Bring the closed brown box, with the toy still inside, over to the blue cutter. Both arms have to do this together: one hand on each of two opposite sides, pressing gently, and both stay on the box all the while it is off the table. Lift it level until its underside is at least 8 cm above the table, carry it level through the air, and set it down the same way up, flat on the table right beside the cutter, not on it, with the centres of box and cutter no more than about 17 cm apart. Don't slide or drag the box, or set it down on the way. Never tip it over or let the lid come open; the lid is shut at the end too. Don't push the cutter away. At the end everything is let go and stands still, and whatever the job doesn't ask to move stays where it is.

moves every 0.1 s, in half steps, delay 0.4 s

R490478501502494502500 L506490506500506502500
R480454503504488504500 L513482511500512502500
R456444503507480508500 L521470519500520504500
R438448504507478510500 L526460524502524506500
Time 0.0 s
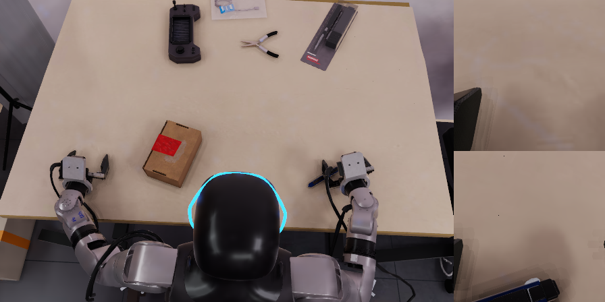C565 R574720346491543590597482518082e564698261 L407721351505531595599512491082e434694275

R436458504507480510500 L522460523502522506500
R430472503505482510500 L521466519500522506500
R420482501503480510500 L523470517498520506500
R410486502503480510500 L525468516498522506500
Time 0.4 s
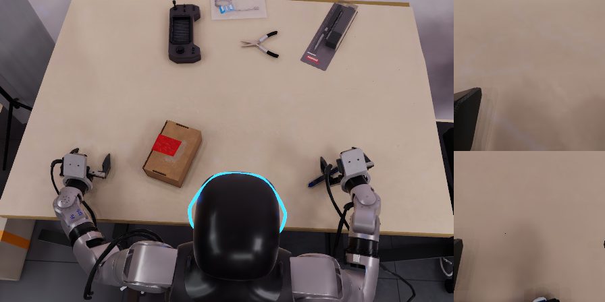C565 R568713347482540590595484527082e565697261 L410718353513532594597513482082e433693276

R432490502503486508500 L519474515500516504500
R432494501501486508500 L519472515500516506500
R426496499501486510500 L521478513498518506500
R410496498501484512500 L525472514499520508500
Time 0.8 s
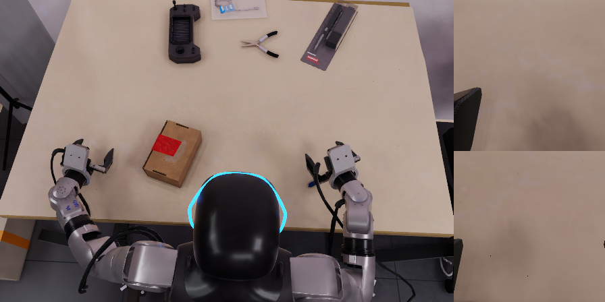C565 R558709347472536589593487535082e564698262 L414715355523534591595514471082e431691278

R428498499501488510500 L521476513500516506500
R428498499501488508500 L521480511498516506500
R424498497499488508500 L525476512498520506500
R410498496499486510500 L527474514497522508500
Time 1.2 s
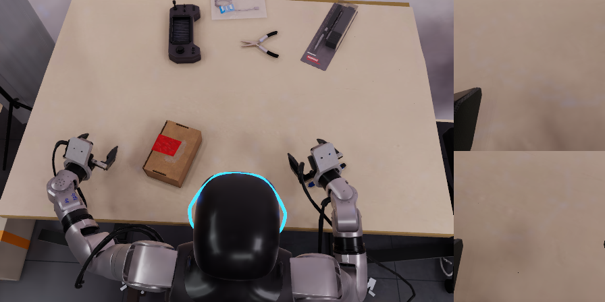C565 R546708348463534587590490542082e562699264 L418712357532536587591516461082e431689280

R434500496498490506500 L519482509498514506500
R431500495498490506500 L521482509498514506500
R425500493500488506500 L525480508499518508500
R409498492501486508500 L531478512497522508500
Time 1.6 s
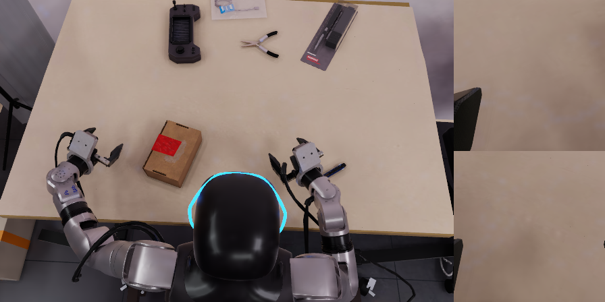C565 R533707348455531584587495548082e559702266 L422710358540540582585517450082e430687283

R407498490498486506500 L531478510497522510500
R407496488498486506500 L531482508495522508500
R407496484498486504500 L531482508495522510500
R413496484498488502500 L529480508497520508500
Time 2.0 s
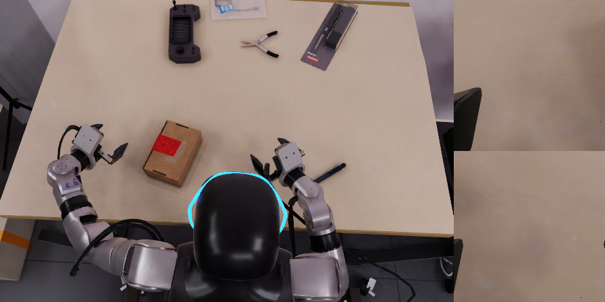C565 R520707347448528581584500554082e554704268 L428708359548544575578518440082e430685286

R423496483498488500500 L522484505497518508500
R435496486498490500500 L518484505496514506500
R445498488500492500500 L514484505498512506500
R459498489500494500500 L510484505500508504500
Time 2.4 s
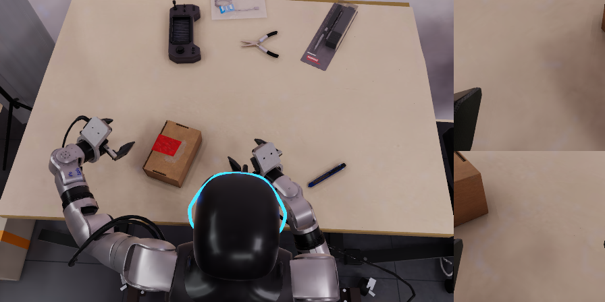C565 R505705345442527577581503559082e548705271 L433707360556550566568518429082e430683289

R467500490 L508484505502506504500
R469498492500494500500 L507484508502504504500
R469496492500494500500 L507482508504506504500
R471498492 L507480508504506504500
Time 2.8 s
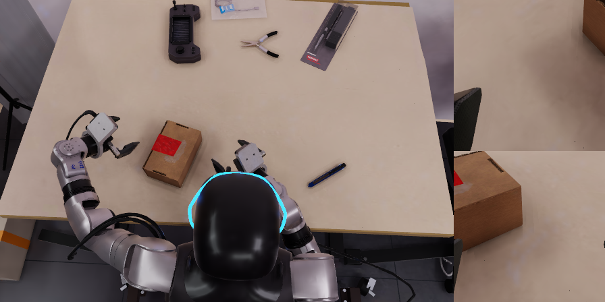C565 R497705344440527575579503562082e544706273 L436707360559554561563517424082e431681291

R471498490 L506482506504506504500
R471498490500494500500 L504482506502504504500
R473496492500494500500 L507482508504504502500
R480496493 L505482508504504502500
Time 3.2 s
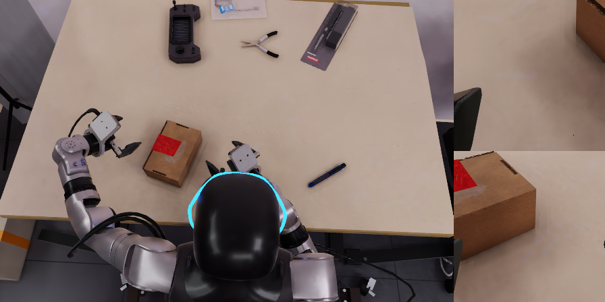C565 R494705343439528574578503563082e543706274 L438706360560555558560517422082e431681292

R484498495 L503482508506502502500
R488500495 L501484508
R488500495 L501484508506500500500
R488498495 L498486506
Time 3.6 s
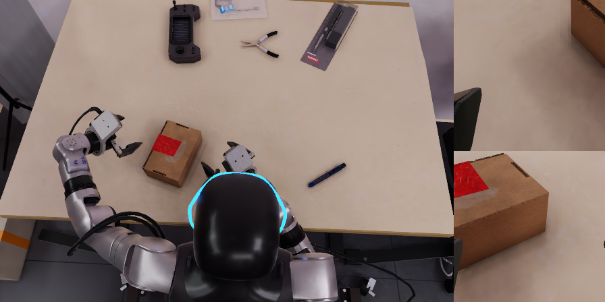C565 R491704343438528573577503564082e541706275 L439706360560557556558517420082e431680293

R490498495 L498484506
R490498495 L498484506
R490496497 L498486506
R490496495 L498486506
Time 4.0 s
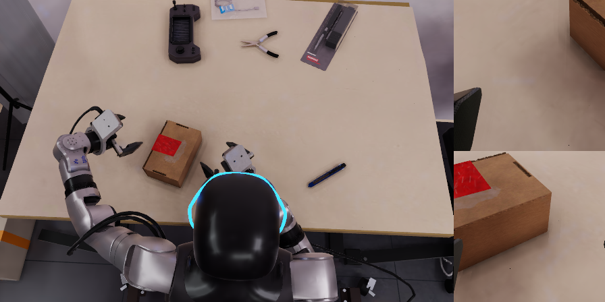C565 R491705343438528573577503564082e541706275 L439706360561557556557517420082e431680293

R490496495 L498486506
R490498495 L498486506
R490498495 L498486506
R490496497 L498486506
R490496497 L498486506
R490498495 L498486506
R490498495 L500488506
R490498495 L500492504
R490498495 L500494502
R490498495 L498496502
R492498497 L500494502
R494498498 L500496502
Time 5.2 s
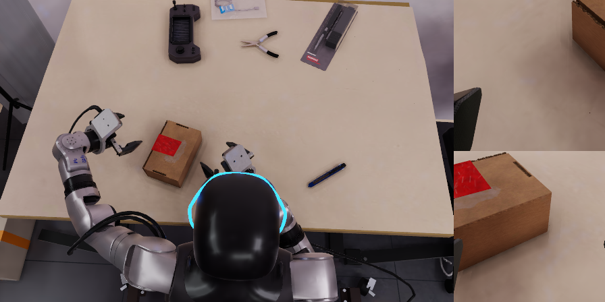C565 R491705343438528573577503564082e541706275 L439705360561556556557518420082e431680293

R496498498 L500496502
L498496502
L498496502
L500496502
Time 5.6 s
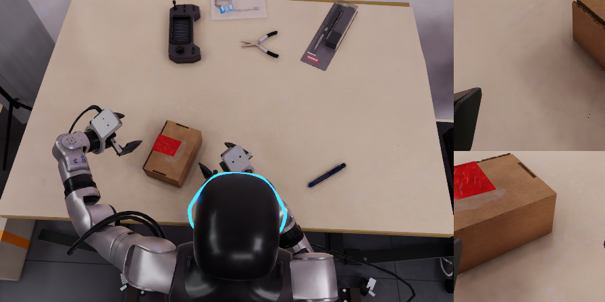C565 R490705342437528573576503565082e541706275 L439705360561556556557518420082e431680293

L500496502
L500496502
hold
R501516510 L505514510
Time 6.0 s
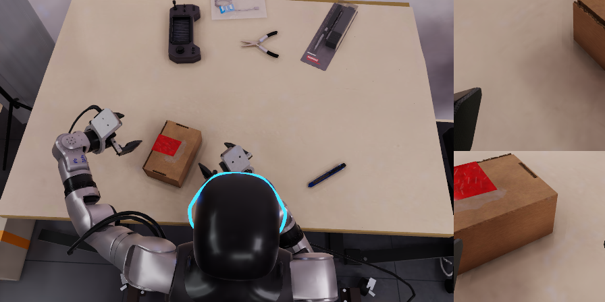C565 R490705342437528572576503565082e541706275 L439705361560556557558518420082e431680294

R501534518 L509530517
R494556528 L520552523
R488566535500498500500 L526566522498498502500
R476554534 L535558512
R468538532 L540544503
R471518520 L538520499
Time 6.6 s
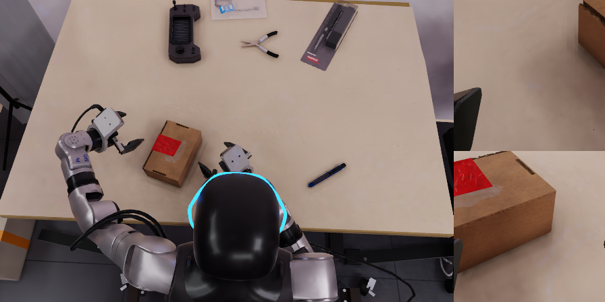C565 R489709345437528573576503565082e540706275 L440708363561555557558519421082e433681296

R479510511 L534504500
R482496501 L528498500
R480490497 L530498500
R484480497 L528486498
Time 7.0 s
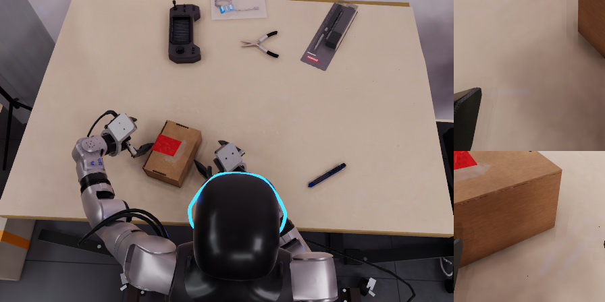C565 R485716349436528572575503566082e538706277 L445717364559557557559518421082e436684297

R484468495 L528476496502506494500
R484446495502494504500 L526454496502508494500
R484426495504494506500 L526436498501508492500
R484404495502494506500 L526414496499510492500
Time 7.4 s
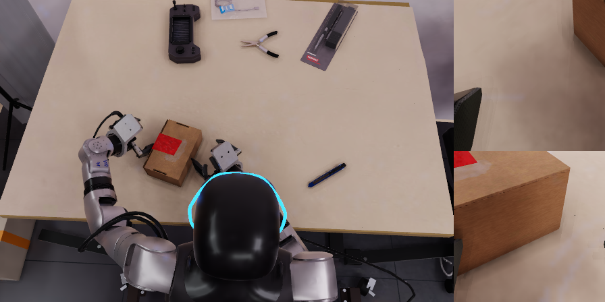C565 R484717351439529573577502563082e536705279 L446717365555558560561521423081e435686294

R486394493500494506500 L526402494497508492500
R501388492500496506500 L542394497499510492500
R517394491500498506500 L560394498499512492500
R540428491498500506500 L584430498499516492500
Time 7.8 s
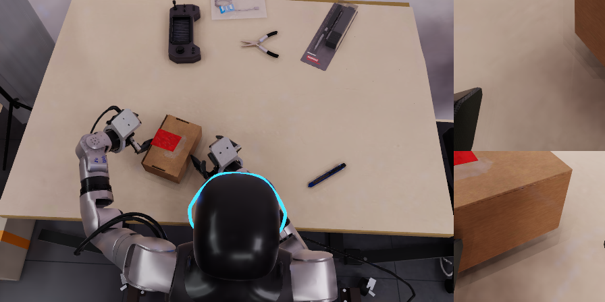C565 R484710351440530574577500563082e535704281 L446710365555558561561522424081e433684293

R556462492498502506500 L598464498498518494500
R558484492 L602490499496518494500
R558486492500500504500 L604492499498518494500
R558488492500500504500 L606496497498518496500
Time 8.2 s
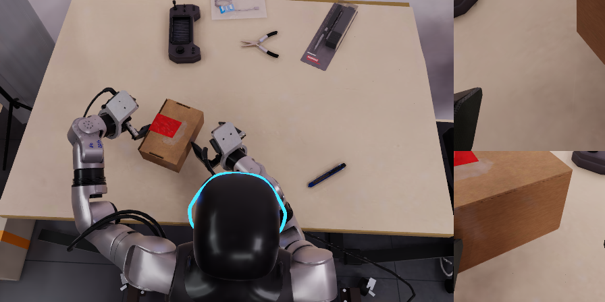C565 R487693351441529575579500562082e534701288 L450692366555557561561523424081e432679295

R556488492500502506500 L604500495498518498500
R558488492502500506500 L604498493498520498500
R560486492502500506500 L606500491498520498500
R558484492504500504500 L606500489498520498500
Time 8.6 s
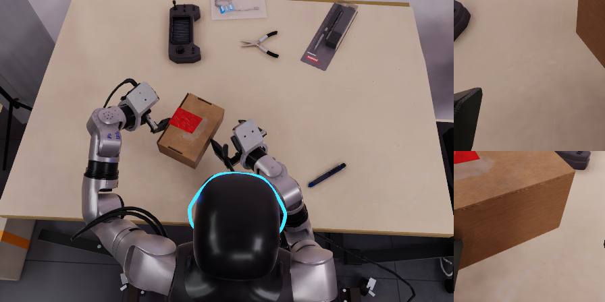C565 R500691351444531577581500558082e539701288 L463689368558557558558522421081e435678299

R558484492504502506500 L604500489498518498500
R560484492504502506500 L605500487498520498500
R560484492506500506500 L603498485498518498500
R559482490506500506500e548490473 L605496483498518498500
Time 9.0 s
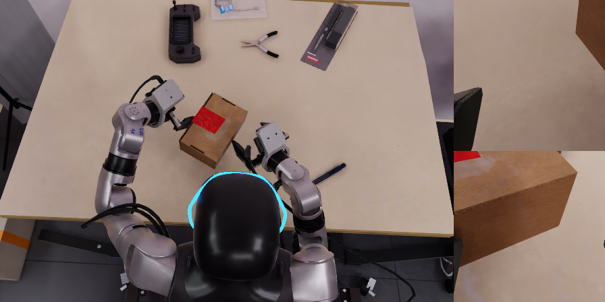C565 R513691350448532579584501554082e547701285 L477689369561557555553522418081e440679304

R563482490506500506500 L605496481500518498500
R562482492504500506500 L603496481500518498500
R561482490504502506500 L603498479498518500500
R565482490506502506500 L607496477498520500500
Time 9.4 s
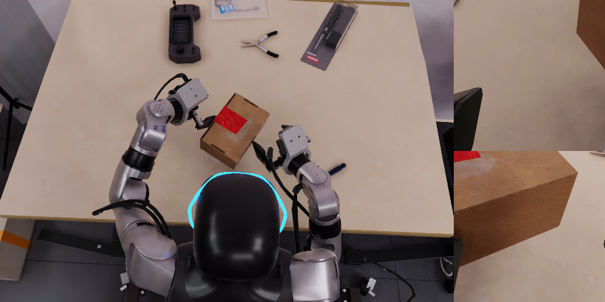C565 R525691348452532582586501550082e553701280 L491689369563557552549522416081e447680308

R563482488506502506500 L605498475498518500500
R555484490506500506500 L597500476498518498500
R546486493506500504500 L584502474498518498500
R536486494508498503500 L575504475498516498500
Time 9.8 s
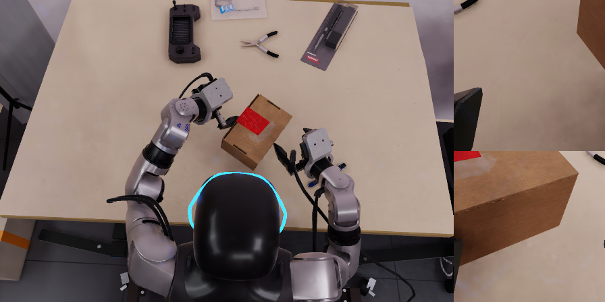C565 R538691346456533583588502547082e561699275 L505688369565557550546523414081e455679312

R528486494508498503500 L567500476500516498500
R520486497508498501500 L559498476500514498500
R512490499508496501500 L551500477502514498500
R506494500506496502500 L545504477502514498500
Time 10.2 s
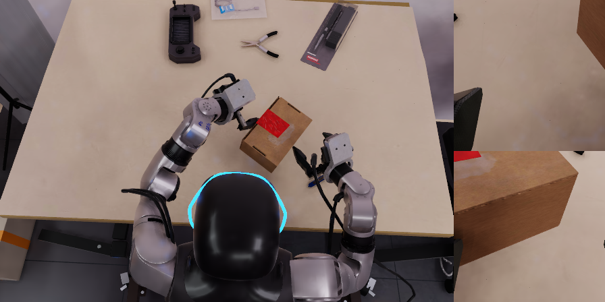C565 R549692344458533585590503543082e564697269 L516689368566558547543523412081e463678313

R504498500506494502500 L545504477502514496500
R504500498506496502500 L543508477500514496500
R504500498506496502500 L543508477500514496500
R502500498504496502500 L541506477500514498500
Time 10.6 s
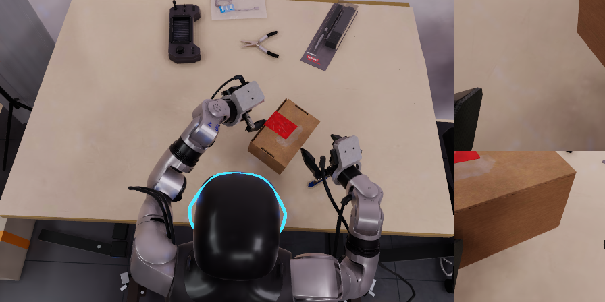C565 R553693344460532586591503542081e565697267 L520691367566559547542523412081e466678314

R498494500504494502500 L537502478500514498500
R496492500504494502500 L535498478500512498500
R494488500506494500500 L533496478500512496500
R494488500506496500500 L533494478500512496500
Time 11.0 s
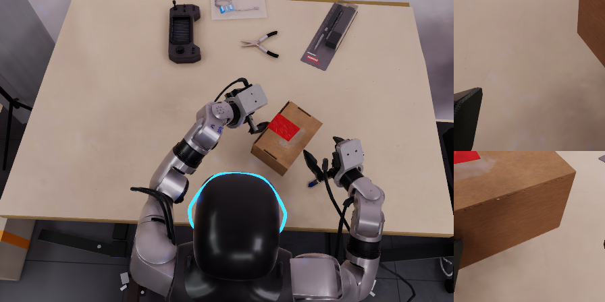C565 R555695343460531586591503541081e565697265 L522693367567558546541523412081e467679313

R494488500504496500500 L531494478500512496500
R494488500504496502500 L533492478500514496500
R492488501504494502500 L533492478500514496500
R492488501504494502500 L533492478500514496500
